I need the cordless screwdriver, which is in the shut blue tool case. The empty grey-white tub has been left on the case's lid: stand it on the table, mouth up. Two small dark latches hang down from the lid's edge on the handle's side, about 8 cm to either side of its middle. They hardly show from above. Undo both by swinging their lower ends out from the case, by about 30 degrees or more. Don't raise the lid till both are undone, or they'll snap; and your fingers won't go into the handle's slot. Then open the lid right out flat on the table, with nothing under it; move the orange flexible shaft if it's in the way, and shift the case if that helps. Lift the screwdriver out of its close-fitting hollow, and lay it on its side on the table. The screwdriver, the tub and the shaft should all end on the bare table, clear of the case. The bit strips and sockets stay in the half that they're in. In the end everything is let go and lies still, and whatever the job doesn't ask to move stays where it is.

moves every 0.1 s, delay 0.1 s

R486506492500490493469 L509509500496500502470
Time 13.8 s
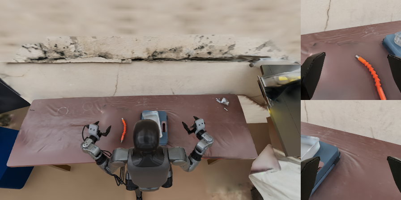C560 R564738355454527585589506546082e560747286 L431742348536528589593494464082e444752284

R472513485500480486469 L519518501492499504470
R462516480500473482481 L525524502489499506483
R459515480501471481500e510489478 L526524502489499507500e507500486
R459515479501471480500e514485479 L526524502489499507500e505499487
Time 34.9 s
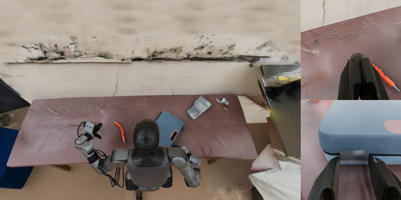C560 R539781321420526554557502582032e562738267 L427742347543538582589498454000e434745283

R501500498496500493490
R502500498492500487490
R502501498488500483490
R503501499488500482490
R503501498487500481490
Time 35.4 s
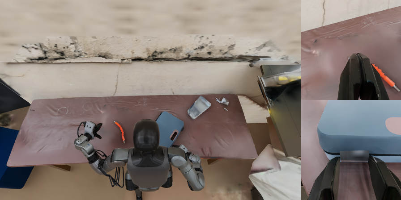C560 R540781321426545550557501582032e565731264 L427742347543538582589498454000e434745283

R504501498487500480490
R504501498487500480490
R504501498487500481490
R505501498487501481490
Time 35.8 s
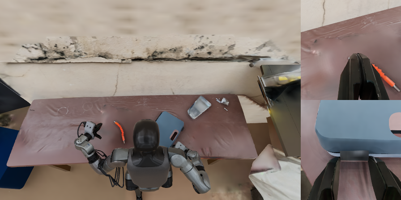C560 R541780320438567541556501583032e569724262 L427742347543538582589498454000e434745283

R505501498487501480490
R505500498488501480490
R505500498488502480490
R505500498492502487490
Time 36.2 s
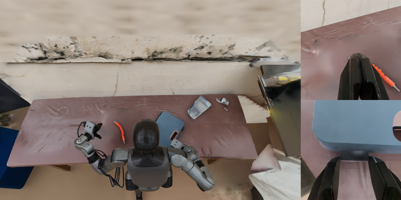C560 R541780320456585528556501583032e573721266 L427742347543538582589498454000e434745283

R504501498496502493490
R504501498499502497490
R504501499
R503501499
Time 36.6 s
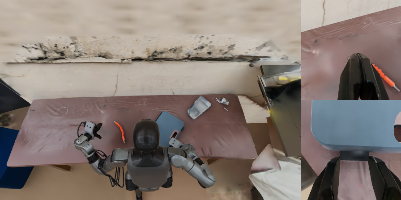C560 R541780320458587528556501583032e574722268 L427742347543538582589498454000e434745283

R503501499
R503501499
R503502499
R503502499
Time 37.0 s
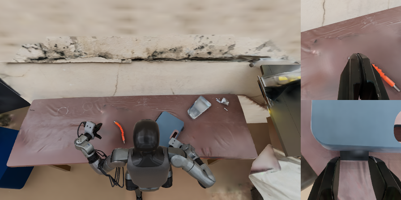C560 R541780320459587528556500583032e574722268 L427742347543538582589498454000e434745283

R503502499499501499523
R503501499499501499523
R502501500500500499519
R498498504502499501505
R498498504
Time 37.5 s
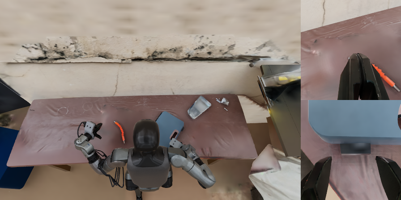C560 R543781319461588526558501582054e574722268 L427742347543538582589498454000e434745283

R498498502
R499499502
R503498499504500505500
R507497496507500510500
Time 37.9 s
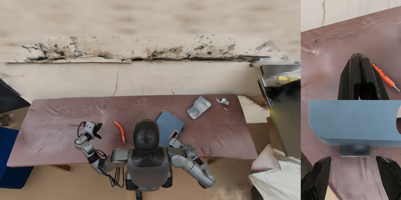C560 R543780318458586528557501582054e573721265 L427742347543538582589498454000e434745283

R512496496510500514500
R512494500513499517500
R518495515512499516500
R525497529510500514500
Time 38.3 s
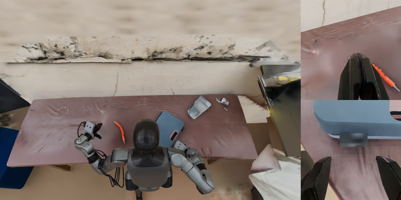C560 R548779320443573538556501583054e572722265 L427742347543538582589498454000e434745283

R530498541508501512500
R532500544507502512500
R533501545506502512500
R533502544505502512500
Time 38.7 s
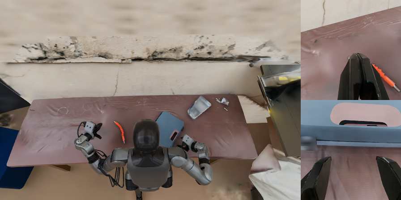C560 R558779338433559545555499583054e572731280 L427742347543538582589498454000e434745283

R533502543505502512500
R534504542505502512500
R523505523502502508500
R513508500497503504500
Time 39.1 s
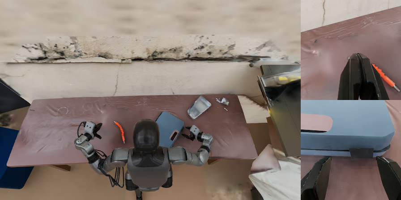C560 R566778353426546549555499583054e572737297 L427742347543538582589498454000e434745283

R506506490496502500500
R502500499
R500498502
R501497504
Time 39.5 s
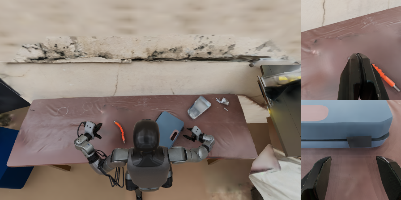C560 R567780350427548548556503583054e571737301 L427742347543538582589498454000e434745283

R501498502
R501498502
R501498501
Re499499504
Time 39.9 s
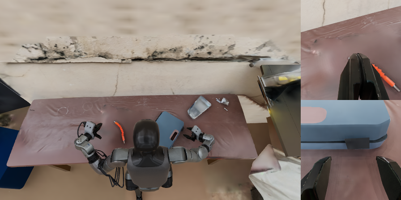C560 R567780350427548548556503583054e571737301 L427742347543538582589498454000e434745283

Re499499505
Re499500505
Re499500505
R494503506500499500500e496501508
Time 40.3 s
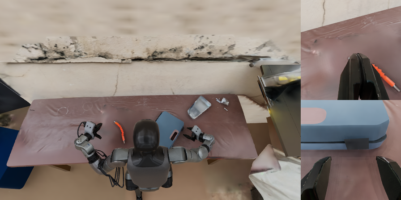C560 R567779350427548549557502582054e571737301 L427742347543538582589498454000e434745283

R488507511e494502512
R487506511
R488506506
R491503503
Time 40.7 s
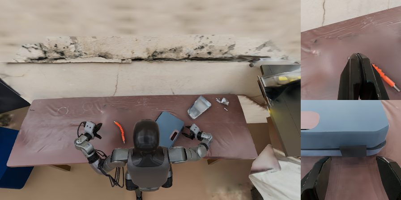C560 R564781354427548549556502583054e570737303 L427742347543538582589498454000e434745283

R494502502
R497501500
R498501499
R498501500
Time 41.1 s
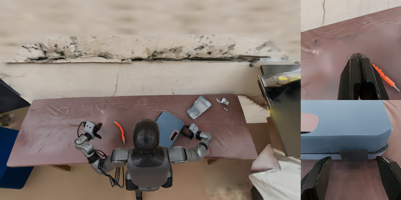C560 R563781354427548548556502583054e570737302 L427742347543538582589498454000e434745283

R498501500
hold
hold
hold
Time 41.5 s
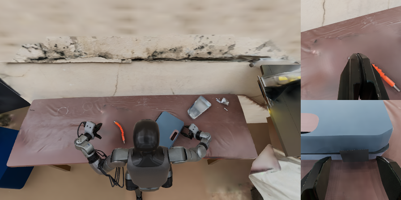C560 R563781354427548548556503583054e570738302 L427742347543538582589498454000e434745283

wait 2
R500500500501500500460
R500500500500500500460
R500500500500500500460
R500500499500499501470
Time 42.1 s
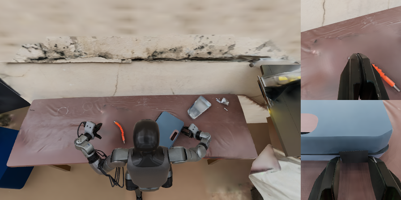C560 R563781354427548549556502583032e569738302 L427742347543538582589498454000e434745283

R500500499500499501470
R500500499500500500470
R502500499495500493490
R504499498491500487490
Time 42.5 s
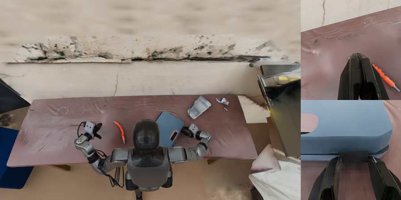C560 R563781354428551547556501583032e571736300 L427742347543538582589498454000e434745283

R503499499488500482490
R503500499487500481490
R504500499487501481490
R505500499487501481490
